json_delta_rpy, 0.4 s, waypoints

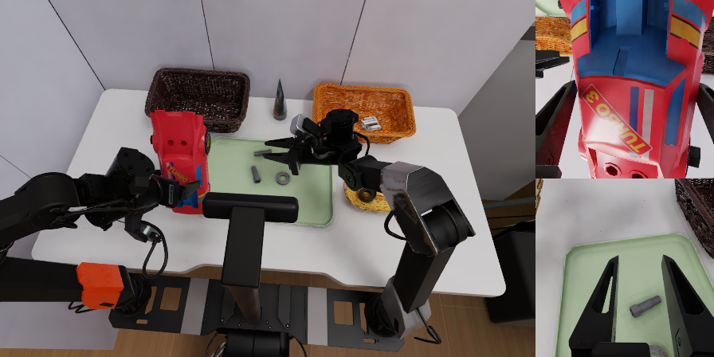R 321 -4 173, 14 96 -24, 99 -15 -4, 31. L 197 175 224, 67 -32 -67, 28 95 -17, 90. Camera -109 -34 799, 49 3 -87, 8 -100 1

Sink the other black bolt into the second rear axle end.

{"right": {"position": {"x": 69.7, "y": -111.6, "z": -113.9}, "rotation": {"roll": -15.1, "pitch": 0.4, "yaw": -13.5}}, "left": {"position": {"x": 0.1, "y": -0.1, "z": 0.1}, "grip": 0.53}}
